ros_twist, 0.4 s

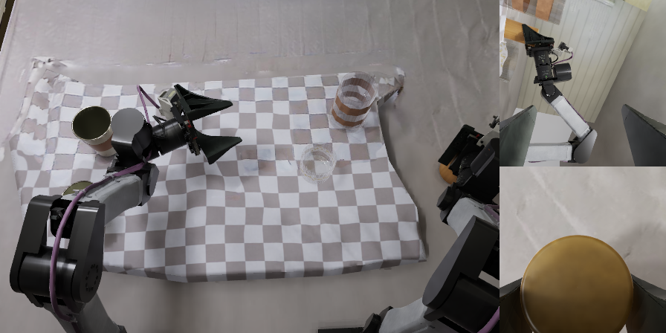R 374 -510 27, 75 -51 -42, -57 -82 0, 71. L 407 10 156, 41 -91 0, 35 15 92, 87. Camera 7 -23 855, 40 0 -92, -5 -100 -2

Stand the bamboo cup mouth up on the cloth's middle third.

right_twist: {linear: {x: 0.008, y: 0.007, z: 0.103}, angular: {x: -0.01, y: -0.09, z: 0.00}}
right_gripper: {position: 0.030}
left_twist: {linear: {x: 0.000, y: 0.000, z: 0.000}, angular: {x: 0.00, y: 0.00, z: 0.00}}
left_gripper: {position: 0.087}
